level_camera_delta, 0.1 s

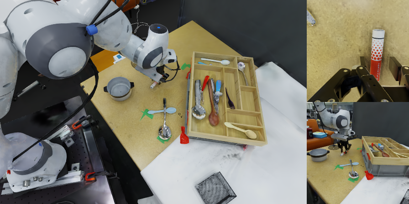R 18 772 549, -1 100 0, -80 -1 59, 43. Camera 791, 0 88 47, 100 0 0

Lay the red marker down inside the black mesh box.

R505508507500500499499
